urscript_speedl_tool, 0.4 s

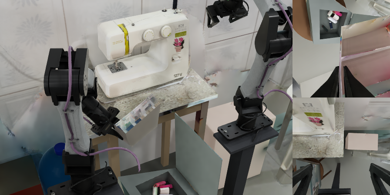R 273 589 1229, -21 89 42, 90 0 43, 90. L -84 840 892, 62 78 -6, 60 -43 67, 7. Camera 903, 0 61 80, 100 0 0

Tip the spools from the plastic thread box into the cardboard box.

speedl(in_tool([0.000, 0.000, 0.000, 0.00, 0.00, 0.00]), a=5) # right
rq_move(0) # right
speedl(in_tool([0.150, -0.043, -0.155, 0.05, 0.87, 0.45]), a=5) # left
rq_move(255) # left
